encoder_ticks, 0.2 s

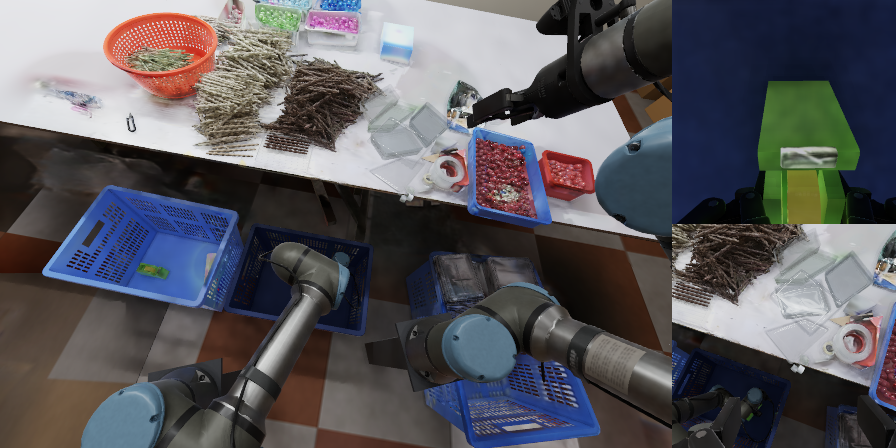R joints -73 -53 -112 -79 84 15, 366 -365 421, 47 2 -88, 0 -100 -2, 88. L joints -128 -200 -55 -37 91 1, 308 -104 -642, -27 22 -94, -64 -77 0, 47. Camera 50 13 739, 42 -16 -89, -19 -98 9
1212,1443,779,1150,3007,2219,88,586,-231,1426,1630,3088,2064,47

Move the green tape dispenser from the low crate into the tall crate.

1212,1443,779,1150,3007,2219,88,587,-203,1389,1639,3089,2062,7
